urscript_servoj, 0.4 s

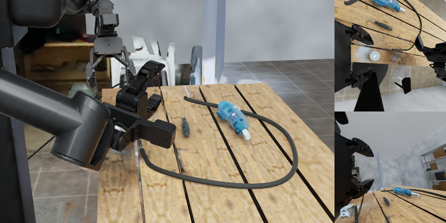R joints 31 -33 -6 -96 -99 58 46, 260 -158 200, 54 82 18, -6 25 -97, 84. L joints 3 43 -64 -153 -34 80 -47, 142 33 109, 7 -45 -89, -99 -14 0, 85. Camera 173 -1234 547, 9 93 -37, 99 -10 -1
servoj([0.5371, -0.5708, -0.1113, -1.6790, -1.7351, 1.0183, 0.7962]) # right
rq_move(51) # right
servoj([0.0565, 0.7522, -1.1151, -2.6679, -0.6006, 1.3984, -0.8246]) # left
rq_move(49) # left

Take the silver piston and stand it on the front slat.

halt
